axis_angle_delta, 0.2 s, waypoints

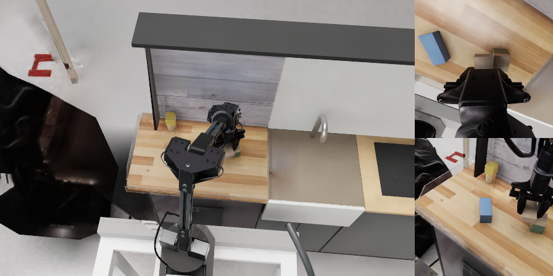R 288 -86 71, -7 2 -100, 41 -91 -4, 28. Camera -239 -61 995, 51 3 -86, 6 -100 0

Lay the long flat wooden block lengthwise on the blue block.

position: -0.4 5.1 0.7; rotation: -0.05 -0.41 0.91 7.4; gripper: 1.6
